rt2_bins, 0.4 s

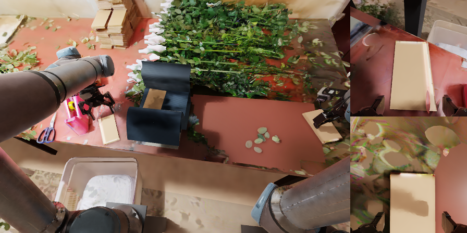R 438 -466 34, 0 0 -100, -30 95 0, 87. L 443 487 32, -41 -19 -89, -43 90 0, 88. Camera 51 27 781, 47 14 -87, 9 -99 -11

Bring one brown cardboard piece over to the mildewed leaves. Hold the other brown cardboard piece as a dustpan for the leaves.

0 128 128 119 128 128 128 1 128 129 119 128 128 128 0
